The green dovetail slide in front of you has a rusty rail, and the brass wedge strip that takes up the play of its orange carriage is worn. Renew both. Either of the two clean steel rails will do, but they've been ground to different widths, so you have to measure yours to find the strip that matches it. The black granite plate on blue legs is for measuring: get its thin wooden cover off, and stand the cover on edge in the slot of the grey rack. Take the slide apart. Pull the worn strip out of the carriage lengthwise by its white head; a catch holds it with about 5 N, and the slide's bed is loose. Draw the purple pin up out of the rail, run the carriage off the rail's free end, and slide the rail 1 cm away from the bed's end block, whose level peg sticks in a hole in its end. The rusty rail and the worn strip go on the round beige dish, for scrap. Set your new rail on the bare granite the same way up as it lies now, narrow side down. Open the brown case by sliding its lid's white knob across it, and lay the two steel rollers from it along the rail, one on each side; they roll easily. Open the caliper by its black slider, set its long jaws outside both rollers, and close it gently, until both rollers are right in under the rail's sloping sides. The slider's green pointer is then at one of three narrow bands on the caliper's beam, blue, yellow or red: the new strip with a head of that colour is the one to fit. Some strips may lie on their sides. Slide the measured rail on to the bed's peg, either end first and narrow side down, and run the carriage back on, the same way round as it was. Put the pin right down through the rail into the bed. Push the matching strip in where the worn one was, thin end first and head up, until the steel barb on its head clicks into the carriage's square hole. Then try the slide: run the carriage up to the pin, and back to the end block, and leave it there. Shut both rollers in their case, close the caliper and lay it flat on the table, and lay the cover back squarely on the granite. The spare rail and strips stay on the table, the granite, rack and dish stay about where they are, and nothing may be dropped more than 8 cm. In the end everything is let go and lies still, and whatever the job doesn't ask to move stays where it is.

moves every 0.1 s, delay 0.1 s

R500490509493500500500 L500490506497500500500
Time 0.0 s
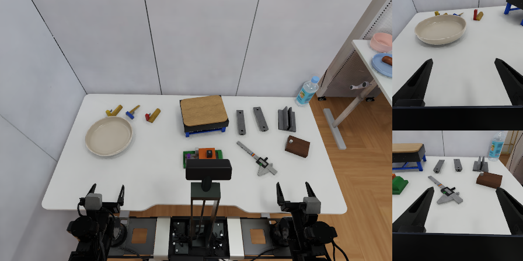C556 R586682315500503600600498500097 L422690316501519598600506498097

R500480518487500500500 L500483512493500501500
R500476528483500500500 L501478520490500501500
R500480533482500500500 L501480525487500501500
R499488526487500500500 L500489520488499501500
R500492528488501500500 L500492522489500501500
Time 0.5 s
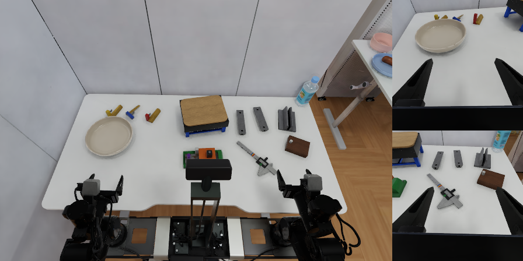C556 R586675325499525597600498501097 L423680323501528596600505497097

R501496532487501500500 L499491525490499501500
R500496535487500500500 L501491527489500501500
R499499536488500504482 L508495530489504500500
R497502537489500506482 L505497532490501500500
R498504536490501507489 L503499531490500500500
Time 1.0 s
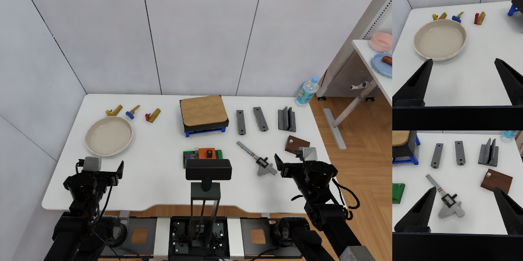C556 R584673340497543590600501503085 L423675335501540592600505497097

R493506532493500510467 L508502533490501501500
R490505529496499514469 L511504536491500501500
R492505521497499511481 L513506530492501501500
R493505519497500511489 L520508525494501500494
R491504521498499514491 L526509523496500500494
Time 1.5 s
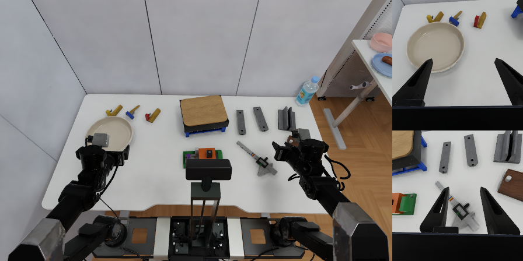C556 R580676353487551585598520503046 L426673349499549587600504499096

R492504519498499511495 L528508519497502500500
R493506519497500511495 L529509519497502501500
R490505521498499514500 L530508521498501500500
R492504519499499511500 L529508519
R493506519498500511500 L528509519497501501500
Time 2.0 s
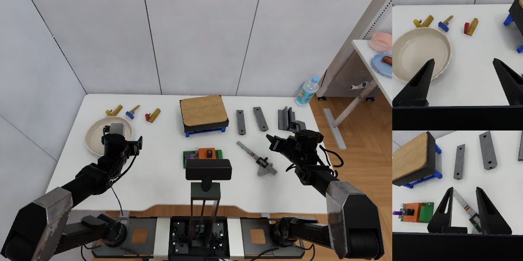C556 R574678362473550582591541505036 L438675359500550587600501500092

R491505521498500514500 L530507521
R492504519498499512500 L528506518
R491506518497499511500 L529508518498500501500
R489505521498499513500 L530507520
R489505519498498511500 L528507518
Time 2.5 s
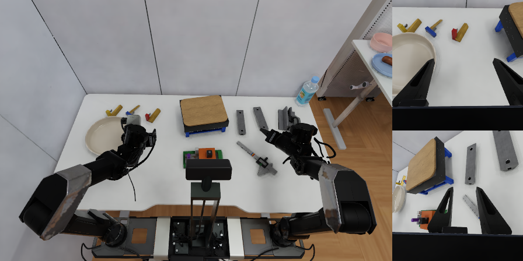C556 R570680370462547580581558504036 L449676367499551586600500502092

R490507518497498512500 L528508518498501501500
R488505521498499514500 L529507520498500500500
R490504519499499511500 L527506518
R489507518498498511500 L527509518498500501500
R488505520498498514500 L529509520498499501500
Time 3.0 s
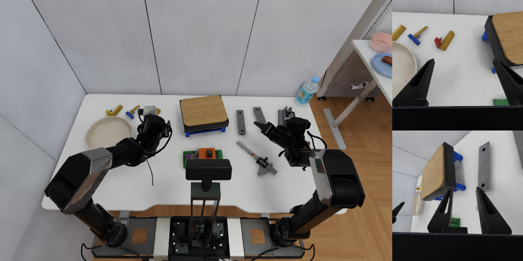C556 R564683379450539577565576503036 L463676378499550586600497502092

R490505519498499512500 L527509517
R490507519497499512500 L528511518497500502500
R487506521498498514500 L529512519498500501500
R490505518499498511500 L525510517
R489508519498498512500 L525514516498500501500
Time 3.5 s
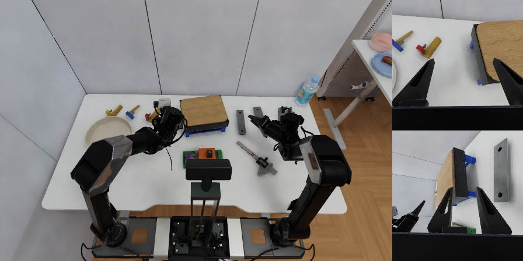C556 R559685389440529575545589501036 L475677387499551586600495504092

R487505522498498515500 L527514517
R490505518499499510500 L522512513
R490507516498499509500 L519515511498500502500
R490503517498499511500 L516513510
R489504517499498511500 L518512510499500501500
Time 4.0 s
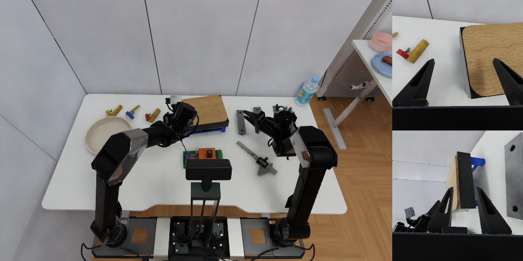C556 R554687397434519573526597498036 L484681394498551586600494506092

R493505511499499507500 L512511505
R495503509500499505500 L509509504
R495500509500499506500 L508507504
R495501509500499506500 L508505504499500501500
R495503508499499505500 L507506502
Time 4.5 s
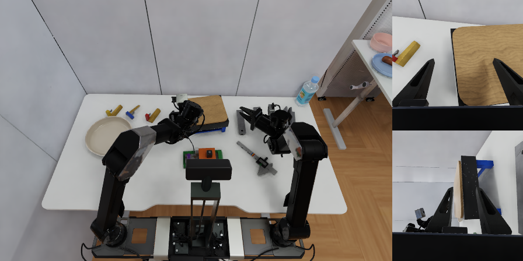C556 R551688402431512571513599497036 L489683398498552586600494506092

R495502507499499504500 L506506502
R495500507500499504500 L506506502
R495500507500500505500 L506506502
R496501506500500504500 L505505501
R497501503 L504504499
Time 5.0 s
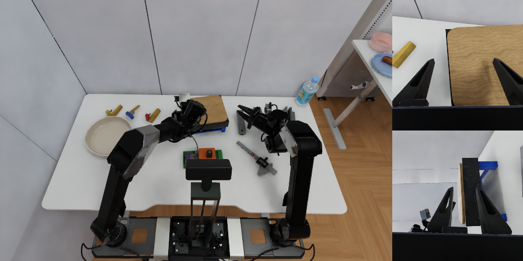C556 R549689405429507570506600495036 L491684400498552585600494506092

L502503498
L501502498
L501502498
L501502498
L501501498
hold
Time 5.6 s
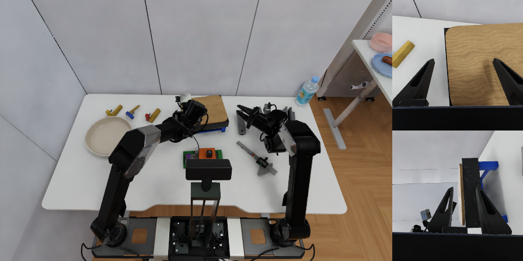C556 R548689406429507570505600495036 L492685400498552585600494506092

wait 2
L501504500
L502509500499500501500
L503511501
L503512501
L508508502
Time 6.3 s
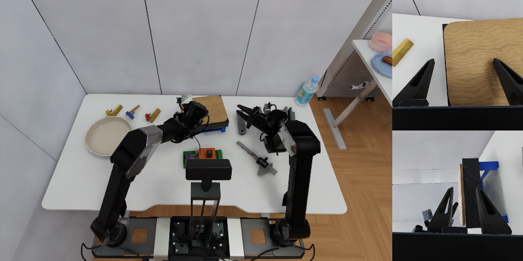C556 R548689406429507570505600495036 L493688400497553584600496506092

L512502503
L514503502
L512503502
L510504502
L510504502
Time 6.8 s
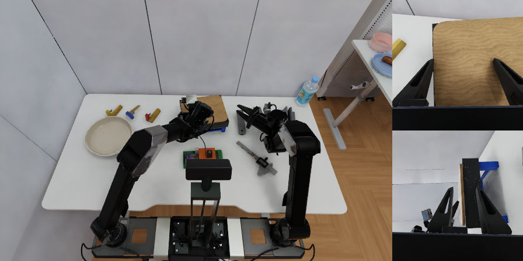C556 R548689406429507570505600495036 L497688401497553585600496506092

L514504502
L517504502
L519504502
L519505502
L509496502
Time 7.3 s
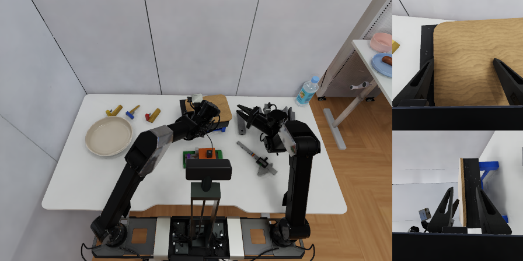C556 R548689406429507570505600495036 L503688402496553585600496507092

L498487501
L484480499
L476477497
L471477497
L475480497
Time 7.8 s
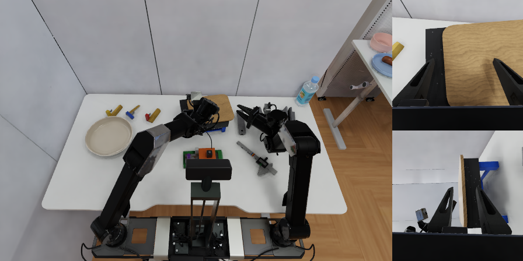C556 R548689406429507570505600495036 L501685401496554584600497506092

L481485497
L487489498
L489492499
L490493499
L490493500
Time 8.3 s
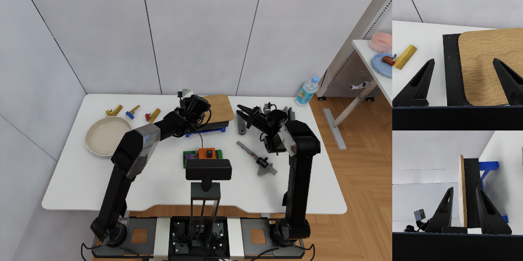C556 R548689406429507570505600495036 L493680400496554584600497506092

L490493500
L491493499
L490494499
L493494500
L495495500
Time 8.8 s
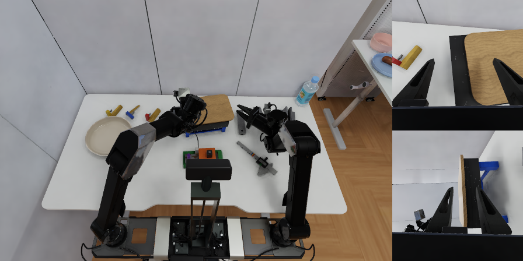C556 R548689406429507570505600495036 L490678399496554584600497506092

L498497500
L498499500
hold
L498499500
L499498501
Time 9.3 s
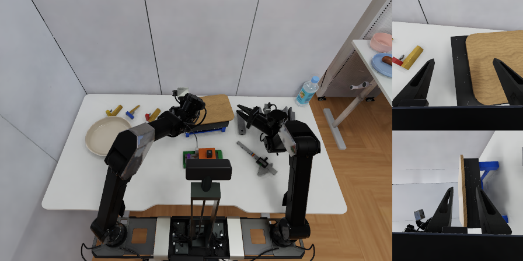C556 R548689406429507570505600495036 L489677399497554584600496506092

hold
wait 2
R491501501501500501500
R482501503503500503500
R483503501
R485505501
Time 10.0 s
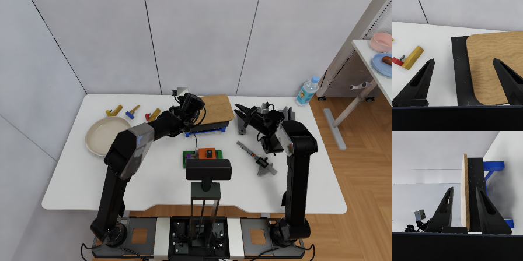C556 R545689406429503570502600498036 L489677399497554584600496506092

R488502503501501501500
R487500503502500502500
R488503502
R493503502
R494502503
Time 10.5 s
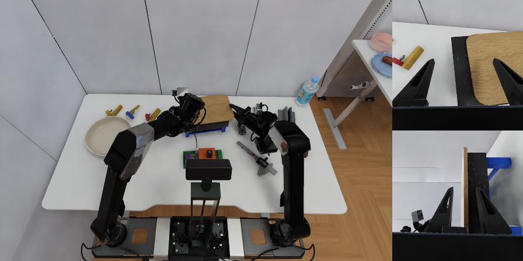C556 R539689407429500570501600500036 L489677399497554584600496506092

R494501505
R494502506
R495503505
R497502503500500501465
R498502501499500501465
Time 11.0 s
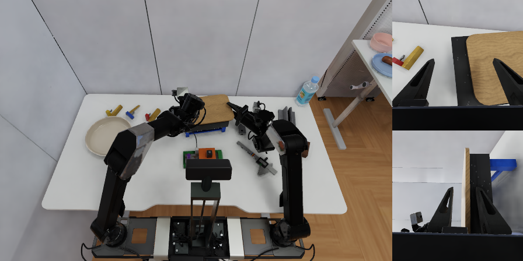C556 R537689409429499570500600501036 L489677399497554584600496506092

R500502500499500500479
hold
hold
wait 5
R505489501 L499502494499505501479
R510476503 L499503488499511502479
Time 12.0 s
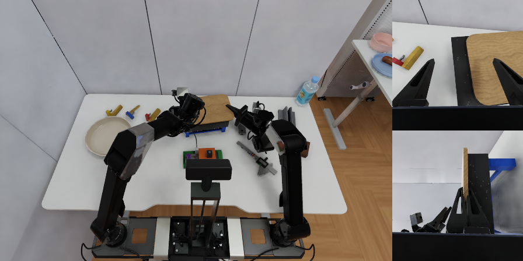C556 R536689410429500570500600500006 L489677399498554584600496505088

R518467501501501498496 L496503484499513502469
R527461499504503497496 L495500485499512501480
R525466498504502497496 L495498489500509500489
R526470497503502495496 L496498490500507500486
R529474496502502493496 L497500489499508501487
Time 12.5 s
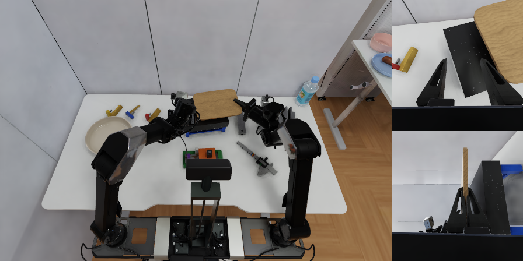C556 R544679409430505571505600498006 L489679394513556582599499485051

R535469495502502493496 L497501488499509501492
R524475498503502496496 L496500493500505500500
R525478498503503493496 L496500492500506500493
R529481495502503488496 L499502490499510501494
R531479495501503489496 L497502489499509501500
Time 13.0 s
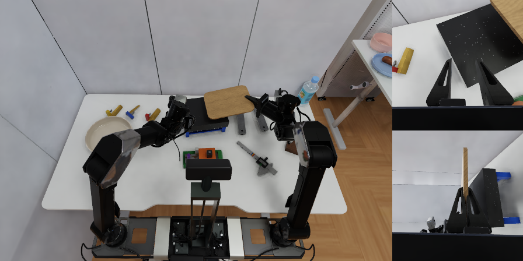C556 R556672407432515572518598497006 L489680389524557579596500471036

R534473496503504487496 L497502489499510501495
R534477495502503484496 L498503486499512502495
R525482497502503490496 L497502490499507501500
R525481497503504489496 L498502490499508501500
R529485495501503484496 L500503487499512501500
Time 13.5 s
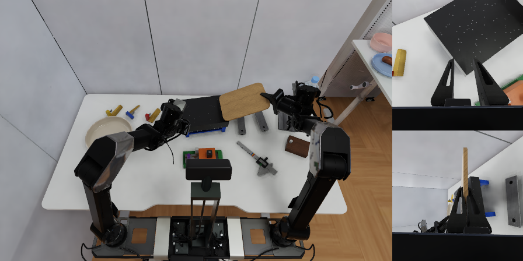C556 R569665405440527575538593497006 L489682385535559573590502456031

R535482495501504482496 L500505484499514502495
R537478496503505482496 L500505484499514502495
R533480495502505482496 L500505485498514501500
R531481495501504482496 L500506485498514501500
R529481496502504482496 L500506485498514502500
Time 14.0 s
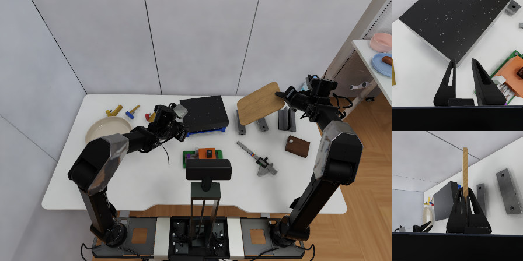C556 R584661402456546577566575493006 L491684377552562559574503433026

R529482497502504482496 L501507484498514502500
R527484497502504482496 L502506486498513502500
R525484497502504482496 L502506486498513502500
R523486498501504482496 L503506487498514502500
R522486498501504482496 L503507487498514502500
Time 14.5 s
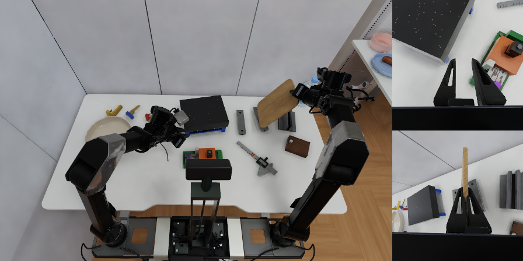C556 R596656400475556579585552490006 L492687371562564545557503418026

R520486498501503482496 L504507488498514502500
R517487498501503481496 L505510488498514503500
R517487499502503481496 L507511489498514503500
R517487499502503482496 L508511490497514502500
R516492504502503483496 L510511490497515502500
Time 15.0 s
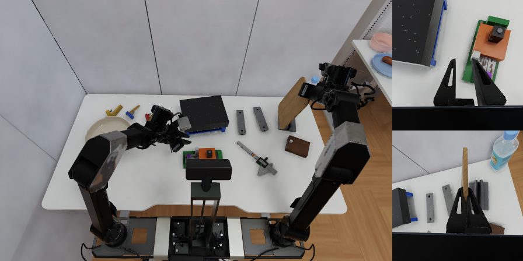C556 R607652399502561579597518484006 L495689363570567525530503405026

R515496508502503484496 L511511491497514503500
R509499508501501489496 L508509494497508502500
R504503509501500496496 L506507497498505501500
R502504510 L505506496499505501500
R502503510 L505505496499505501500
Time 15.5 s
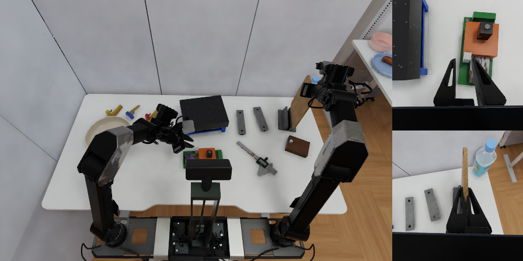C556 R612652401515559579598501481006 L498692361571569511514502401026

R501502508 L505504496498505501500
R501502508 L504504497499504501500
R501502508 L504504498499504501500
R501502508 L504505497499504501500
R501501507 L504504498499503501500
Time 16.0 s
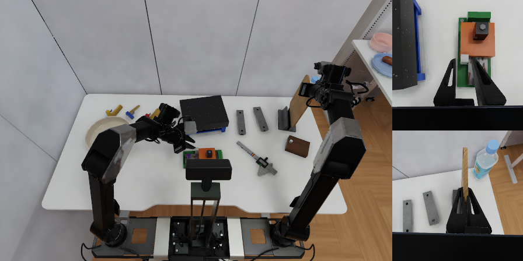C556 R613655404515559579598501481006 L500693360571570506507501400026

R501499504 L503504497
R500497503 L502502498
R500495502 L501502498
R500495502 L501502498
R500495502 L501502498
R500495501 L501502499
R500496501
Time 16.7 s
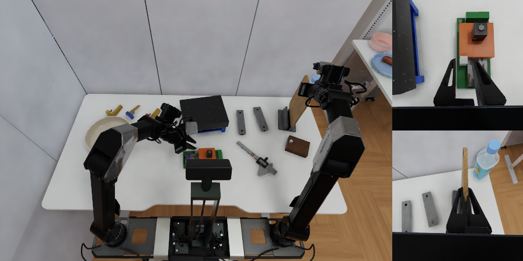C556 R613656405515559579598501481006 L501693359571570504505501400026

R500497501
R500498500
hold
hold
hold
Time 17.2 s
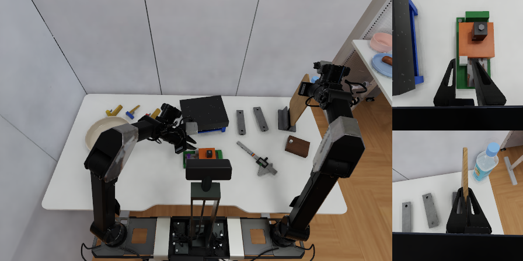C556 R613655406515558580598501481006 L501694359571571504505500400026

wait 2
R500507499
R500513499499500499496
R500519498
R500519499
R499513499
R499510500
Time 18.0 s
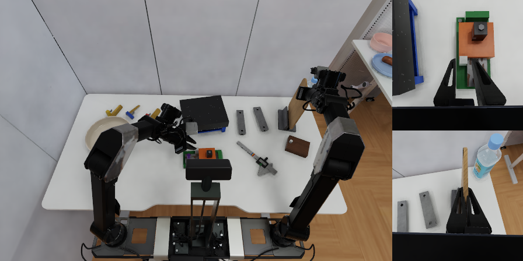C556 R613661405515559580598500481006 L501694359571571504505500400026

R500508500
R500509500
R500508500
R500508500
R500508500
